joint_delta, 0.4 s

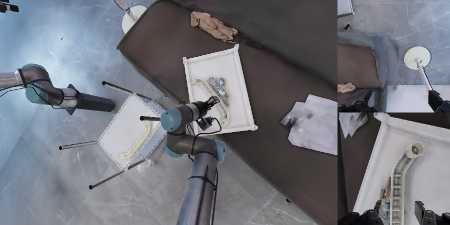R joints 120 -54 106 -164 -114 -50, 575 -211 122, 51 -18 -84, -82 19 -54, 56. L joints 73 -126 111 -102 -82 -16, 372 637 522, 47 0 -88, -2 100 -1, 88. Camera 515 -282 875, -15 28 -95, 62 -72 -31

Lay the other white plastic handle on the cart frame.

R493528488483501498499
